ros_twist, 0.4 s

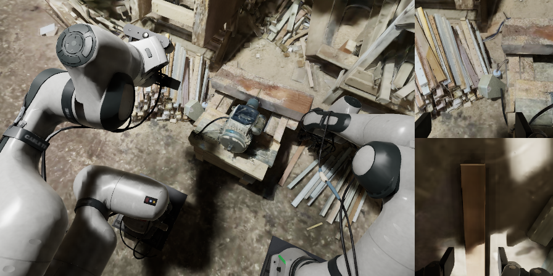R 549 -240 32, -22 4 -97, -18 -98 0, 51. L 344 367 511, 46 1 -89, 1 -100 0, 89. Camera 46 79 1093, 30 13 -95, 41 -91 0

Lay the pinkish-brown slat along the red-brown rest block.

right_twist: {linear: {x: -0.003, y: 0.001, z: -0.024}, angular: {x: 0.00, y: 0.00, z: 0.00}}
right_gripper: {position: 0.052}
left_twist: {linear: {x: 0.000, y: 0.000, z: 0.000}, angular: {x: 0.00, y: 0.00, z: 0.00}}
left_gripper: {position: 0.089}
